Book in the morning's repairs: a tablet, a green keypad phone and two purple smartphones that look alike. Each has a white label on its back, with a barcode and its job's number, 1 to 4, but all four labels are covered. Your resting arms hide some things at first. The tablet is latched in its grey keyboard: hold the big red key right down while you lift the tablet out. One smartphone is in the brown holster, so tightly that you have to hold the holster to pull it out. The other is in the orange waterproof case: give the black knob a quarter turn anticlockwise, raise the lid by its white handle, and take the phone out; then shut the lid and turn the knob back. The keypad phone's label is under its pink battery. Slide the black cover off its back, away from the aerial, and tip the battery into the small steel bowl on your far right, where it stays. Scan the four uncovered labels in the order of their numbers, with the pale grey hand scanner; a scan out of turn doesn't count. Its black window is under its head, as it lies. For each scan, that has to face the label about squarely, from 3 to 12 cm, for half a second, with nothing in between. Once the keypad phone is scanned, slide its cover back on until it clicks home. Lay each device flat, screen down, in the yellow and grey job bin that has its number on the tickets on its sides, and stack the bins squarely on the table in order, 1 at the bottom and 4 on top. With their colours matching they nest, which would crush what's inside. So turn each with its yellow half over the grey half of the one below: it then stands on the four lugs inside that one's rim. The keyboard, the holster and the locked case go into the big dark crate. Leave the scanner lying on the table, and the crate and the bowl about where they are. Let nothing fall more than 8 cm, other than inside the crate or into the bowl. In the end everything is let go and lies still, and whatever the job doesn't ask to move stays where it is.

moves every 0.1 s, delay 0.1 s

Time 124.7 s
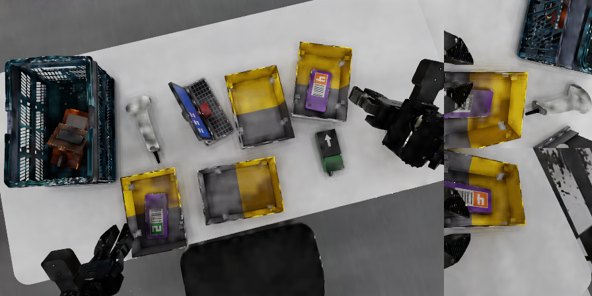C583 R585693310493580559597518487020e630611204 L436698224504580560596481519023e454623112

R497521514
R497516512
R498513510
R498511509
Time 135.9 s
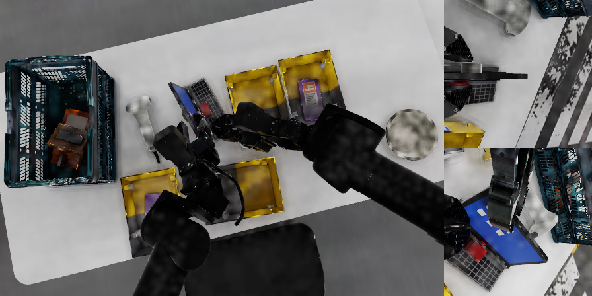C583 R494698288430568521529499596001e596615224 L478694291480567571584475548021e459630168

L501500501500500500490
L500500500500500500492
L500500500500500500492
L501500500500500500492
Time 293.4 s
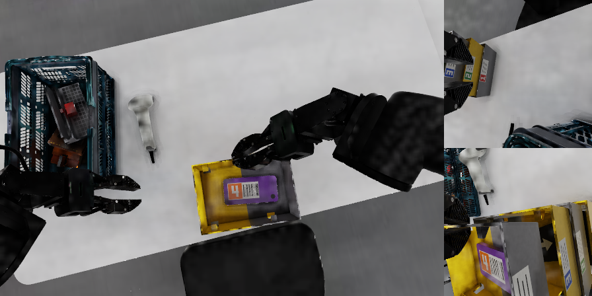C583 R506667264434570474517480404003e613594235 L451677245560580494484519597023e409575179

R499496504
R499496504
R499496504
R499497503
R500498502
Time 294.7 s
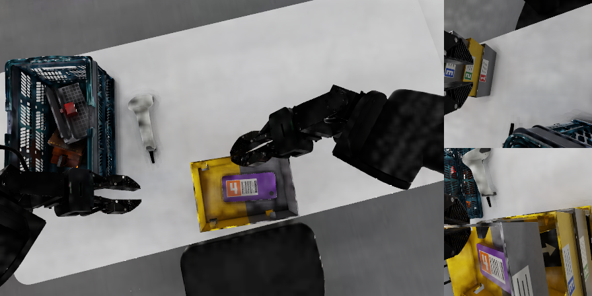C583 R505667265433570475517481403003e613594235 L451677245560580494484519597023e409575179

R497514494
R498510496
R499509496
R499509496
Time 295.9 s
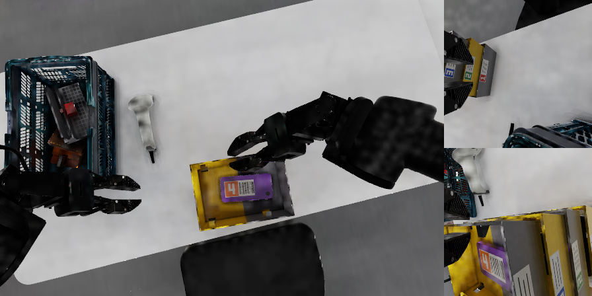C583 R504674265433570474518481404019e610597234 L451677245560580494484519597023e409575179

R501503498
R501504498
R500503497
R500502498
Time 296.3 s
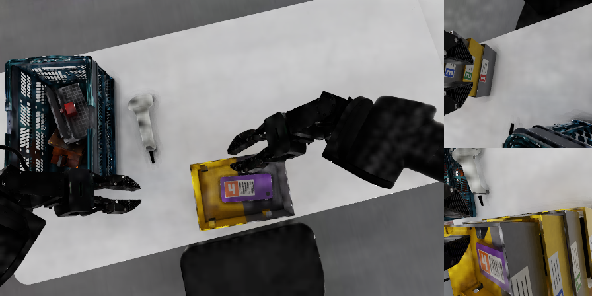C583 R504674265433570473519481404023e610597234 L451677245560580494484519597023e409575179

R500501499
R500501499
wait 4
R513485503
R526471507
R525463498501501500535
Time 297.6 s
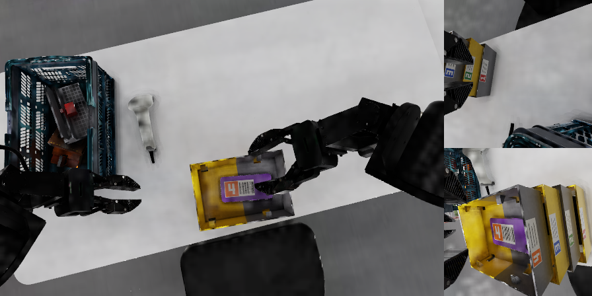C583 R514658256434570473518480404064e624589232 L451677245560580494484519597023e409575179

R502491494501500500526
R501498501500500500513
R500498502
R500498502
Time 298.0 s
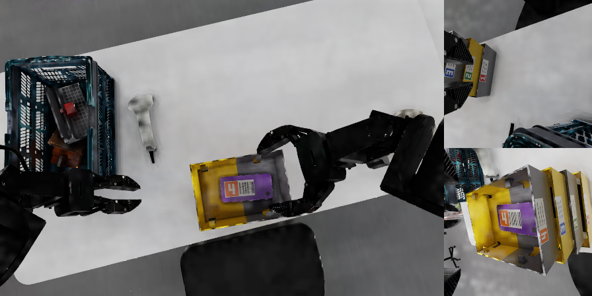C583 R515654252434570472519480404097e627587230 L451677245560580494484519597023e409575179

R500498502
hold
hold
hold
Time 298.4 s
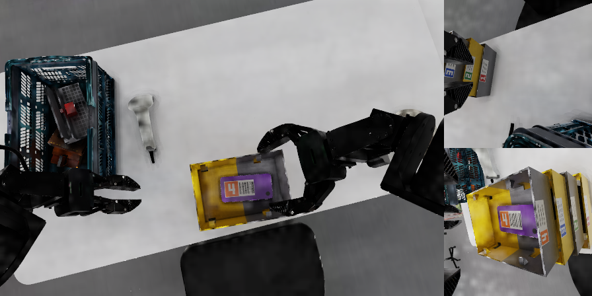C583 R515654252434570473519480404097e627587230 L451677245560580494484519597023e409575179

hold
hold
hold
hold
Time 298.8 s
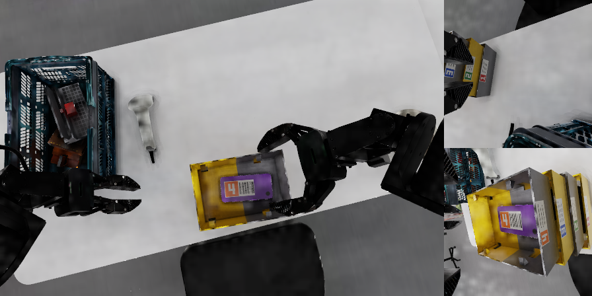C583 R515654252434570473519480404097e627587230 L451677245560580494484519597023e409575179

hold
hold
hold
hold
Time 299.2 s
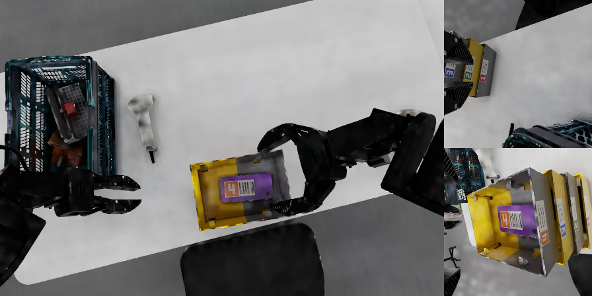C583 R515654252434570473519480404097e627587230 L451677245560580494484519597023e409575179

hold
hold
hold
hold
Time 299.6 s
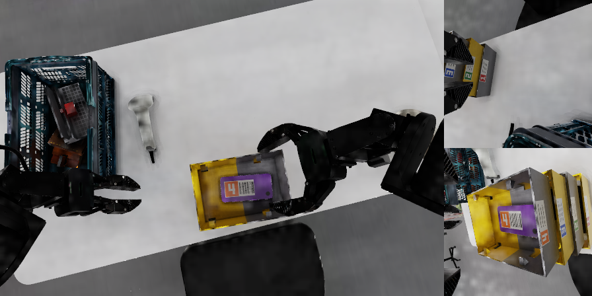C583 R515654252434570473519480404097e627587230 L451677245560580494484519597023e409575179

done
